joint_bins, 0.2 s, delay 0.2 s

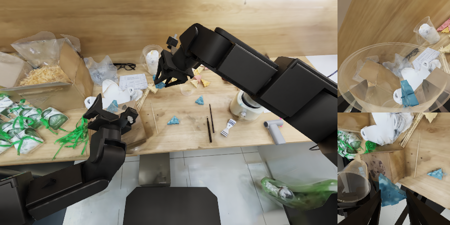R joints -53 15 60 -92 -89 -47 70, 548 48 227, -8 58 -81, 21 -79 -58, 38. L joints 10 -40 -66 108 -41 50 -59, 483 203 203, 99 14 -5, 6 -64 -77, 85. Torso joints 13. Base. Camera 219 28 594, 51 0 -86, 0 -100 1

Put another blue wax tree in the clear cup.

144 109 122 122 128 118 110 79 128 128 128 128 128 128 128 202 128 128 128 128
